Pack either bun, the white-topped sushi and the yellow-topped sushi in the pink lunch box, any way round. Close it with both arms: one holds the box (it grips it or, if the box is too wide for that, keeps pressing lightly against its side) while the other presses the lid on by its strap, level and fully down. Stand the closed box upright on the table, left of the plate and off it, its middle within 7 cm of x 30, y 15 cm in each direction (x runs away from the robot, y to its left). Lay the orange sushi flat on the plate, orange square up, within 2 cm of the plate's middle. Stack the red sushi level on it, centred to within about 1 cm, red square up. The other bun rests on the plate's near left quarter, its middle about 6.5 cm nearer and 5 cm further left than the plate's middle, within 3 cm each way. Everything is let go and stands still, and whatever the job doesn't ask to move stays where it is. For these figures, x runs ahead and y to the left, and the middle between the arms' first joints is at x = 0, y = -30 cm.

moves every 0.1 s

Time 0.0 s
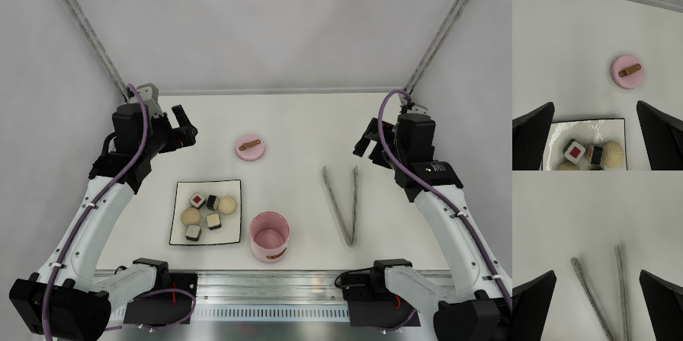C561 R576659358506557582593526475086 L445646363512549586596472503087

R493500495500497499460 L500505494498501501480
R486500490500495499460 L501510488496502503480
R475500482501490498460 L502519477493503505486
R467499475501488497488 L502525468491504507500
R465497472502487496492 L502526463491506508500
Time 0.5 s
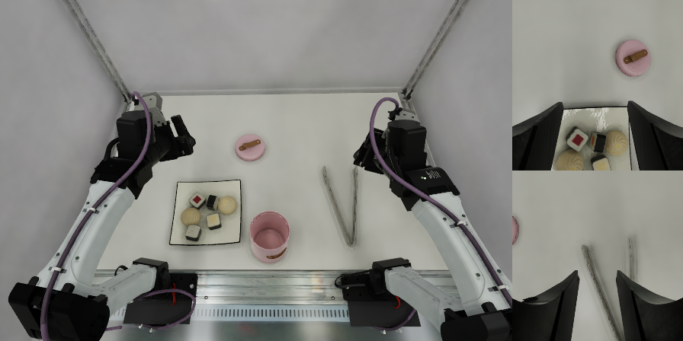C561 R567659353496557582596526487036 L445652357512556582597474504067

R466497472502487495500 L502527461490506509500
R469500473502488495500 L500528461490506510500
R470502473501489494500 L501530461489506511500
R481502481501494495500 L500523470491505509500
R482501481501494495500 L499523470491505509500
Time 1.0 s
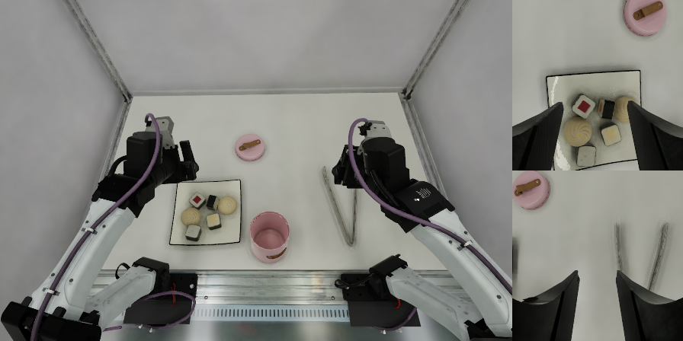C561 R551658343480556581597522509036 L446661344512567573598482500067

R481501481501494495500 L498525469491505509500
R474501476501492495500 L499530463489506510500
R480500481501494496500 L499523470492505509500
R481499482502495497500 L498522470492505509500
R481498483503495497500 L497524469491505510500
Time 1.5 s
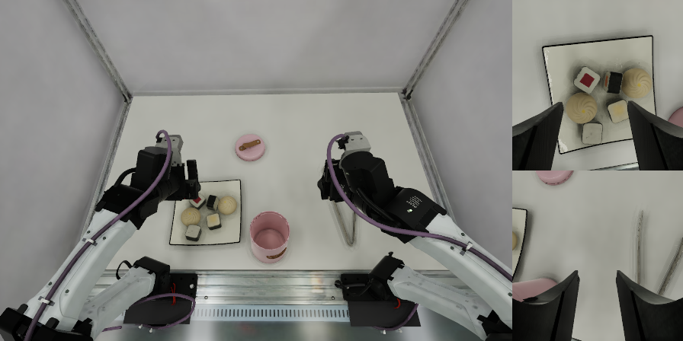C561 R540659335470557577596517524036 L447670333511575565599490496067

R473497479503492497500 L497529464489505510500
R479497484503494497500 L497523470491504509500
R480497486502496497500 L496524470491503508500
R478496486503495497500 L496525469491502508500
R470495482503493497500 L497529464489503509500
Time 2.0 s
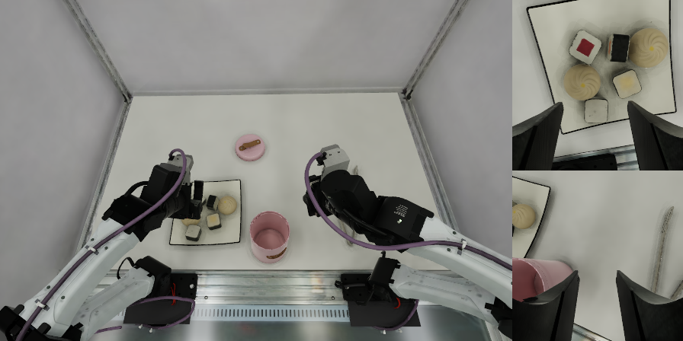C561 R529660325461558571591513540036 L448680322508583555599498488067

R476491486504494499500 L497523471491502508500
R476491488504495499500 L496523475491501508500
R475491488504495500500 L494524478492500508500
R468491484505492500500 L495529476490501509500
R473491488504494501500 L495524481492501507500
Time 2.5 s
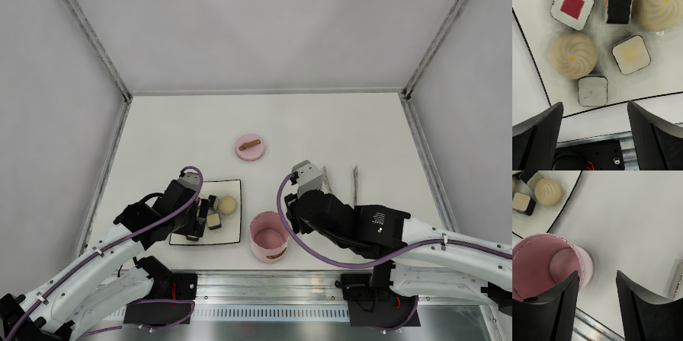C561 R517663316453561564584507554036 L449689313505589545599503483067

R471491489504494502500 L495514489495500505500
R468489489505494503500 L495505495498499503500
R460490484505491503500 L496502497499499503500
R466490487505492503500 L496502498499499503500
R469489490505493503500 L496502498499499503500
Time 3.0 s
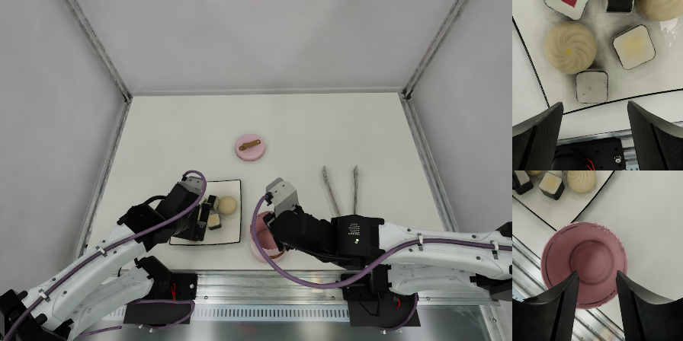C561 R507666308447563557575504566036 L449691311503590543598505483067

R472487493505494504500 L496501498
R470487492505494504500 L497501498
R472489491505494503500 L498500498
R476489493504495503500
R480487496504496503500
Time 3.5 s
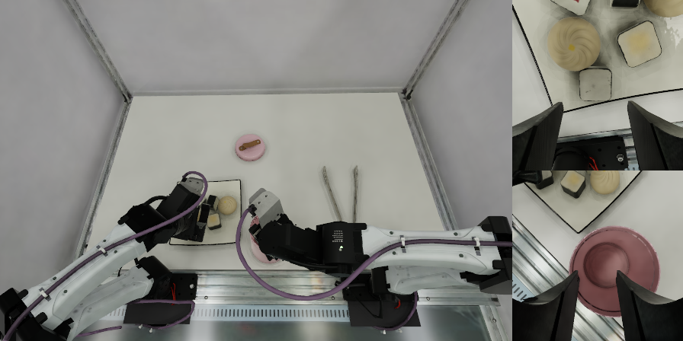C561 R499667303443563553570503572036 L448691311501591542598507484067

R482486499504497504500
R483487499504497504500
R484488498503497504500
R484488497503497503500
R483488497503497504500
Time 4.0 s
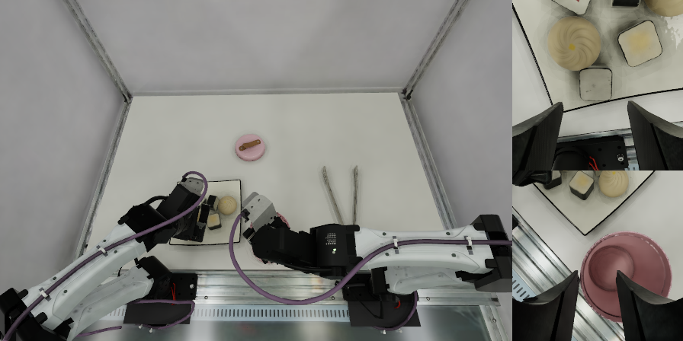C561 R496668302441562552567501574036 L447691311501591542598507484067

R484487497503497504500
R487488499503498504500
R490487501502499504500
R491487502502499504500
R491487502502499504500
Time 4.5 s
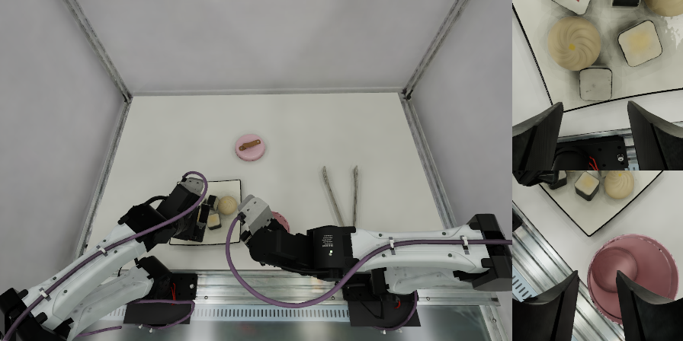C561 R495668301440562551565501576036 L447691311501591542598507484067

R491487502502499504500
R492488502502500504500
R495492501
R498497501
hold
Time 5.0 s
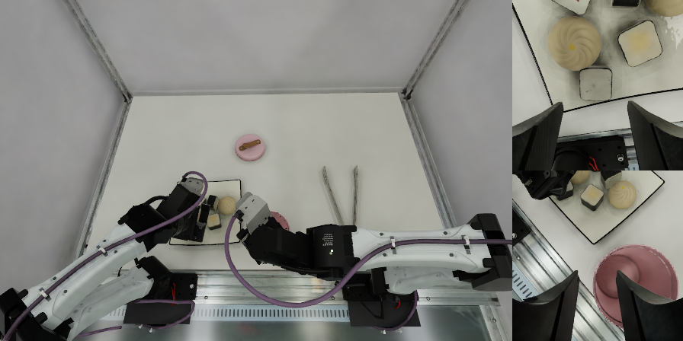C561 R492664301437559551565503576036 L447691311501591542598507484067

hold
hold
hold
hold
hold
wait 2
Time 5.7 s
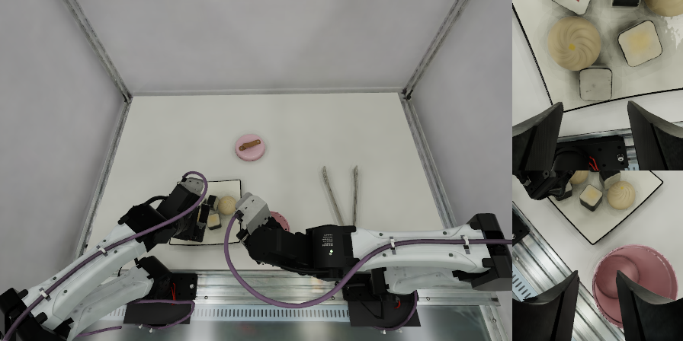C561 R492664301438559552565502576036 L447691311501591542598507484067

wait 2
L500506500
L499512499
R499509500 L499520498
R497516501 L498525498500501499500
R497527501 L500525500
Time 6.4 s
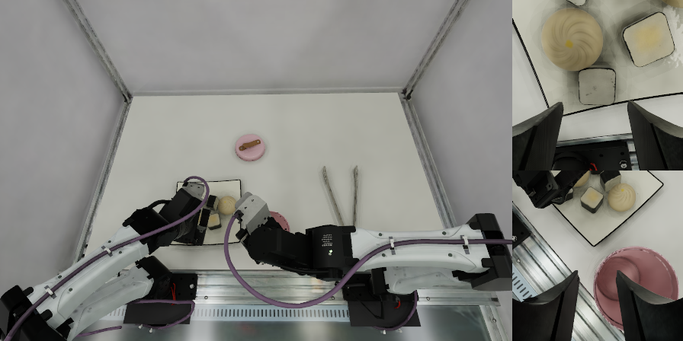C561 R491665301437558552565503576036 L447697309499591541598508484067

R498538501 L502522503
R500540501 L503519504502501497500
R499535501 L503517505502501498500
R499522501 L502512504
R499512501 L501507504
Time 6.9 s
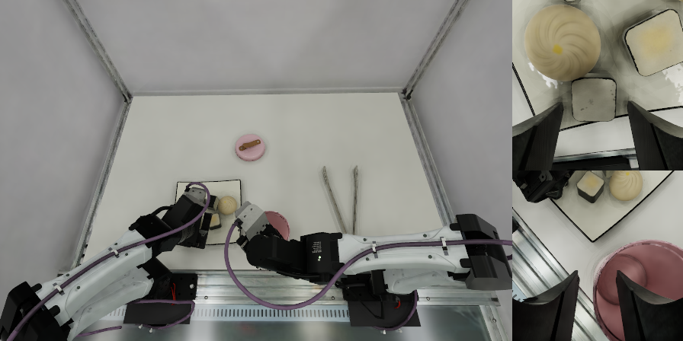C561 R491676301438559552565502576036 L447703309501591542598506484067

R500507501 L501503503
R501506501 L500503502
R503508501 L499503500
R504509500 L499503500
R504508500499499498464 L498503500499501500460
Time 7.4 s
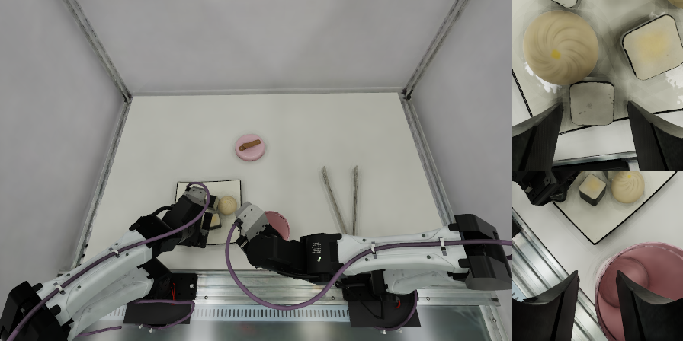C561 R491677301438558552565502576030 L447703310502590543598506483062

R503506500499499498464 L499502500499500500460
R501502500500499499477 L499501500500500500463
R501502499499499499491 L500500499500501500481
R500502499499499499491 L500500499500501500481
R500502499499499499491 L500501499500500500481
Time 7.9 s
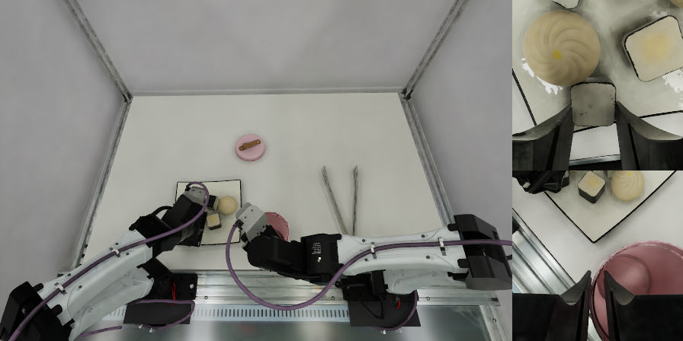C561 R491677301438559552565502576011 L447704310502590543598506483039

R500497499 L500496498
R501492499 L500490498
R501482499 L500476499
R501471499 L499463498
R500467500 L500459500
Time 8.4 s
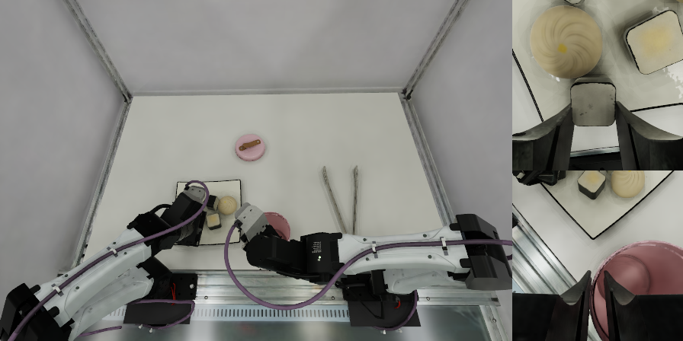C561 R492675301439561550564501577011 L447700310501591542598507483039

R498465501 L502461502
R499473501 L500475499
R501481501 L499485497
R500483502 L500489499
R499483502501501504491 L502489501
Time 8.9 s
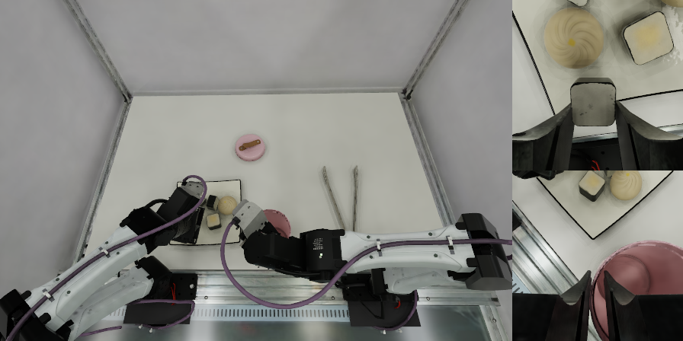C561 R492672300440562550564500577011 L446695309500591541598507483039

R498482502501501504491 L503488503
R497481502501501505491 L503488503
R497482502501501505491 L503489503
R498485502501501504491 L502492502
R500492502 L501496501
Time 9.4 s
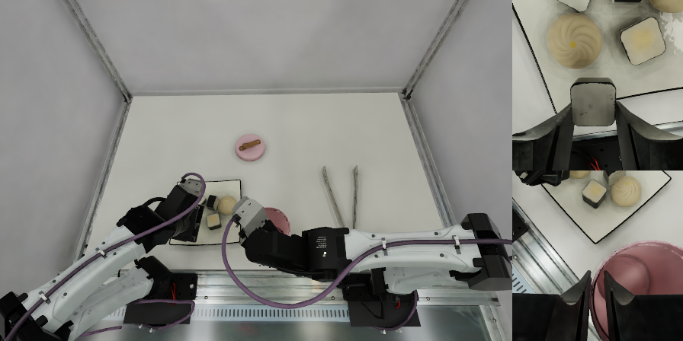C561 R491668300437560550564502577011 L447692310501591542598506483039

R500498501
R501502501
R501502501
R501502501
R500502501
R500502501
hold
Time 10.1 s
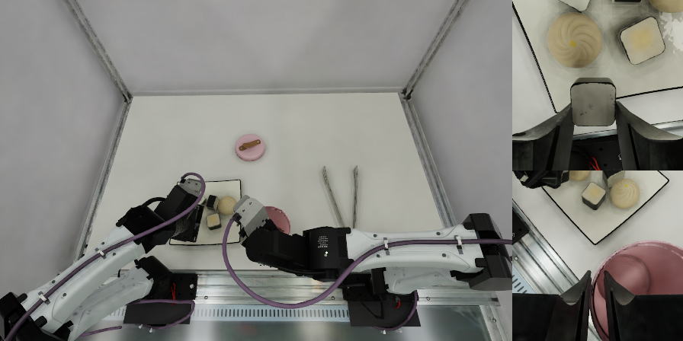C561 R491667301437559551564502577011 L447692310501591542598506484039

hold
hold
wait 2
R501502508503498499491
R502502516506497498491
R503502530511494497491
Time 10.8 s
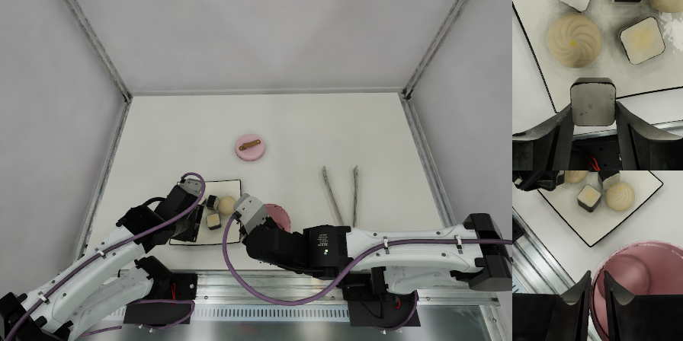C561 R491667304438558553564499576011 L447692310501591542598506484039

R504503540515491497491
R503503536514490497491
R501499535516487498491 L503496505
R497493535517484499491 L505493509501500500490
R496492531516484500491 L506492511
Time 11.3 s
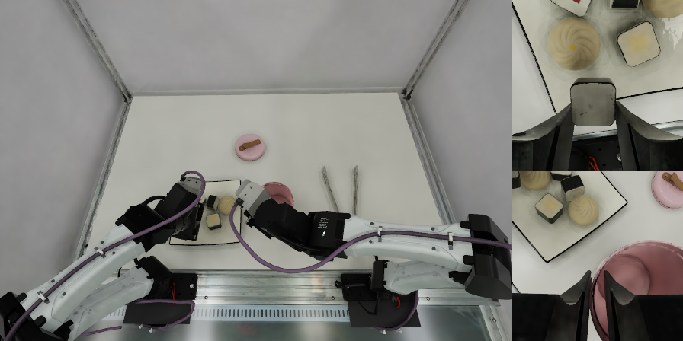C561 R495670318440555559560483578011 L447690311502590543598506484039

R496492534517484500491 L510487519503498500490
R495492533518484500491 L513481525504497499490
R494492531517484500491 L516477530506497499490
R494493533518484500491 L518474534507496499490
R493494533518483500491 L517475534507496499490
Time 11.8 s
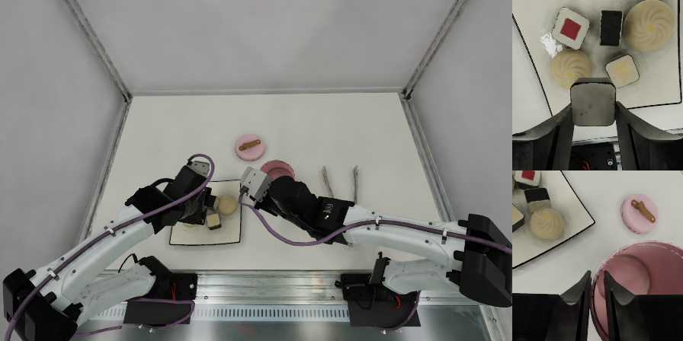C561 R497668335436545562551465579011 L453683321501589546599506486039

R492497534518483499491 L517474535507496499490
R492498534518483498491 L518473536507496499490
R491496533519482499491 L517474536507495499490
R491494533520482499491 L517474535507495499490
R492494533520482499491 L516474535507495499490
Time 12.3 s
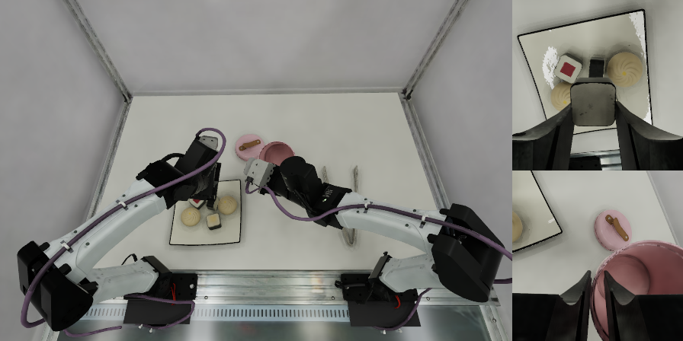C561 R499670351432539562540449576011 L461672334500585553599506490039

R492493533520483499491 L516473535507495499490
R491492532521482500491 L516474535506495500490
R490492530520483500491 L516474534506495500490
R490492529521483501491 L515475533506495500490
R490490527520483502491 L514477530505495501490
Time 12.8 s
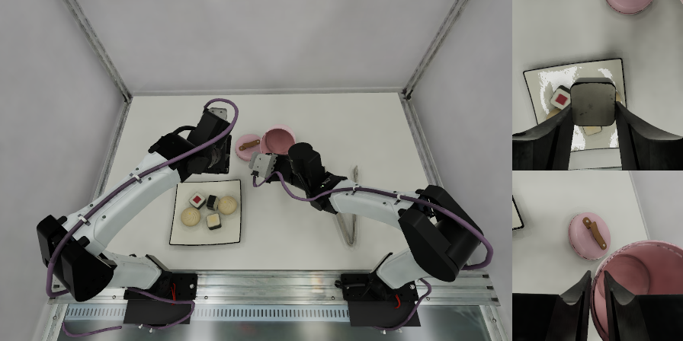C561 R500674363428535560530437572011 L468662348500580560600504495039

R489491526520483502491 L516480530505495501490
R489492526520484503491 L520482530505495501490
R487490522520485503491 L518487525504495501490
R486492520519486504491 L522492524504495501490
R487495518519486504491 L525495524504494501490
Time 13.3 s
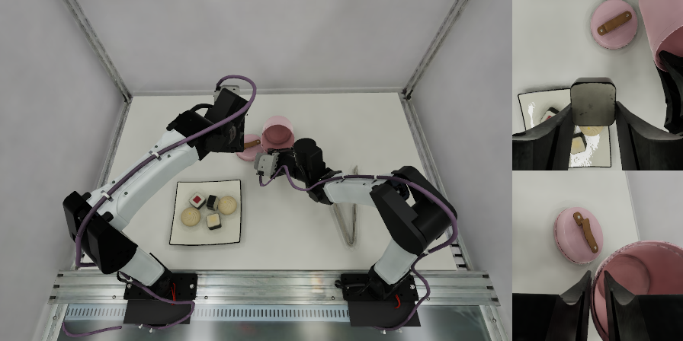C561 R501682374423531557519427566011 L478654361498575566600503499039

R487492515518488505491 L523498521504495501490
R489492512516489505491 L526504519505495501490
R489490509515490505491 L528508517505494501490
R489486507514490506491 L529506518506494500490
R489484505512491505491 L531507519507494499490
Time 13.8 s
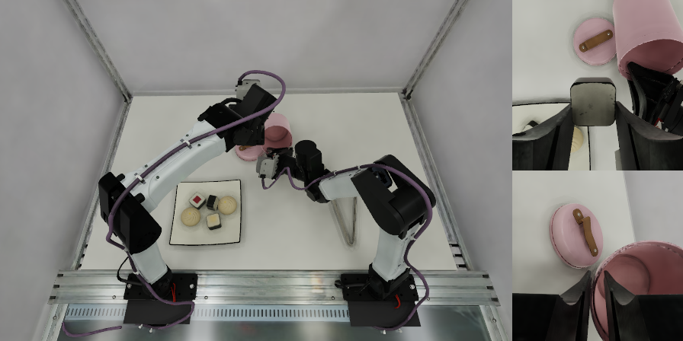C561 R500688378421526555516422561011 L491656367496573569600504502039

R490481502510492505491 L526508516507494499490
R490480500509493505491 L521506513506494499490
R490480499508493505491 L519504512506495499490
R491481499507493505491 L515502511506496499490
R491483499507493504491 L511502509505496499490
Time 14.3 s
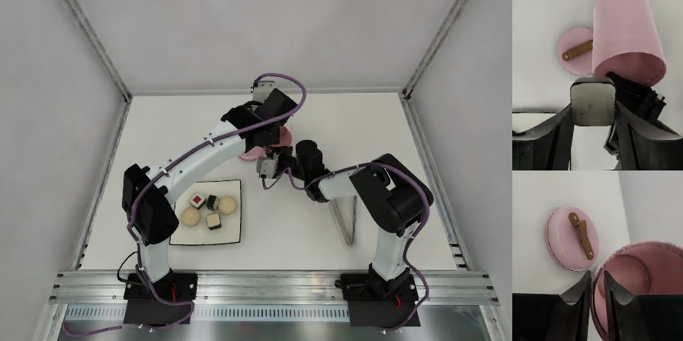C561 R499686379419523554516420558011 L499660371494570572600503506039

R492485499506494504491 L508502508504496499490
R495489500505496503491 L508501508504497499490
R497494499502498501491 L508502508504497500490
L508503507504497500490
L509503507503497500490
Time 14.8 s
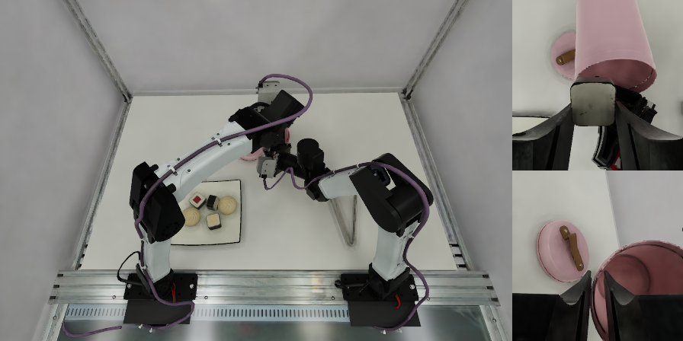C561 R497682378416517551516418555011 L503661372493568573600503507039

R501503500 L506502505503498500490
R501503500 L502500505502498500490
R501503500 L499500503
R501502500 L498499503
R501502500 L498499503
R501502500 L498500503
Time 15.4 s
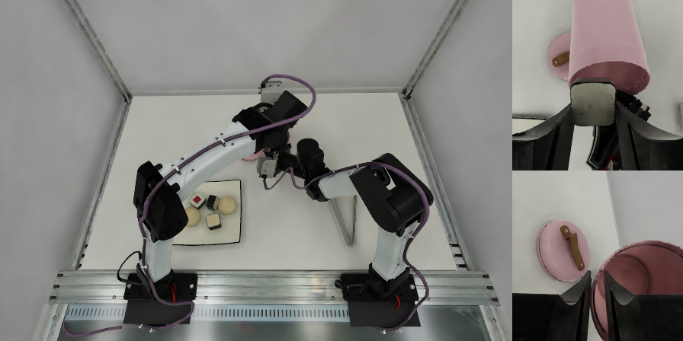C561 R497683378416518551516418555011 L504661373493567574600502508039

L498500503
L499500502
L500501502
hold
R500498500
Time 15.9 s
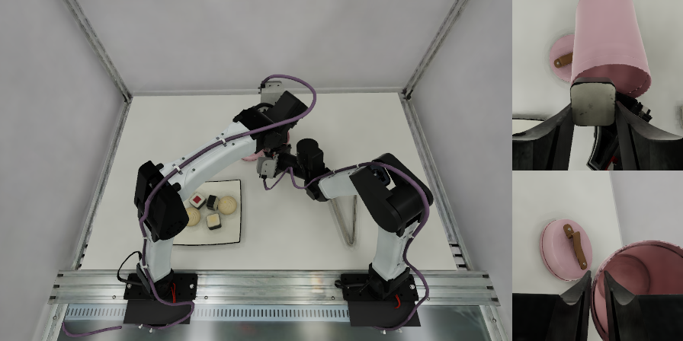C561 R498683378416519551515419556011 L504661374491567574600503509039

R500498500
R500498500
R500498500
R500498500 L502503501
R500498500 L505507503
L507511504
L508514505
R500498500 L508513504
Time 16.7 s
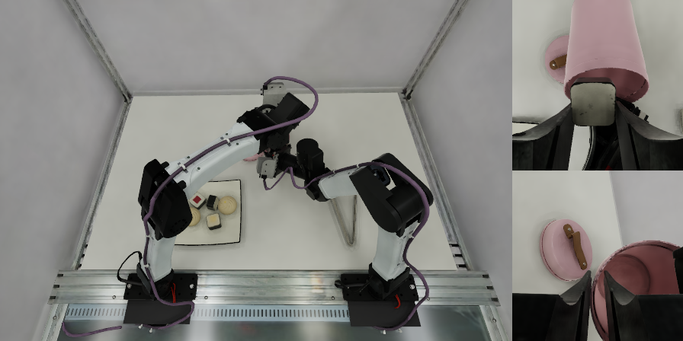C561 R498683378416519551515419556011 L506664375491567574600503509039

L508509503
L506506502
L506504502501501499490
L507505502
L507507502
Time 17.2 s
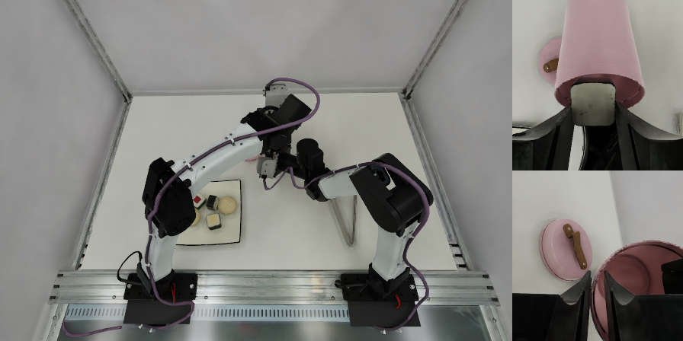C561 R498683378416519551515419556011 L507666377492566575600501510039

L506508500
L504508499
L503505498
L502503497499502501517
L501503497499502501517
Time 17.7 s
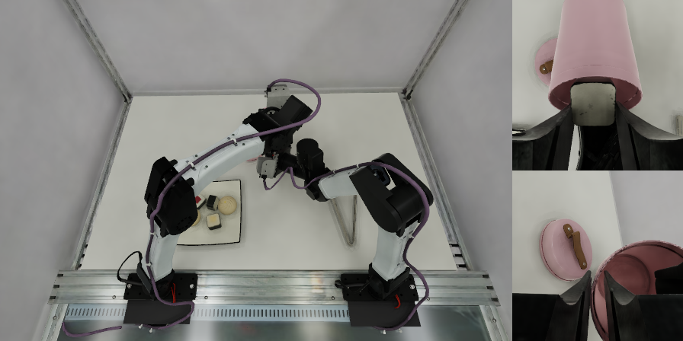C561 R498683378416519551515419556011 L508667377492566575600501510046

L501503497499502501516
L501503497
L501503497
L500504497
L499504498
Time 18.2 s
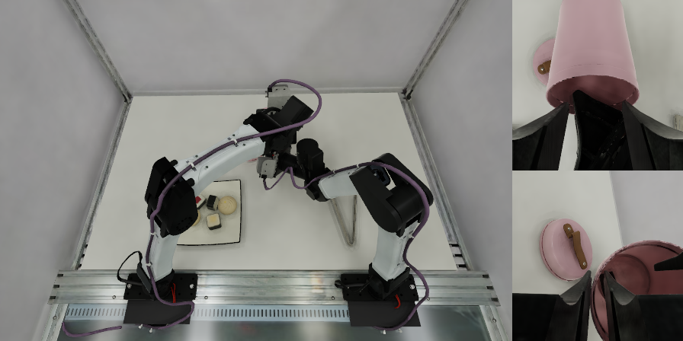C561 R498683378416519551515419556011 L509667377493566575600501509055

L499504498
L499503498
L499503498
L499503498
L499503498
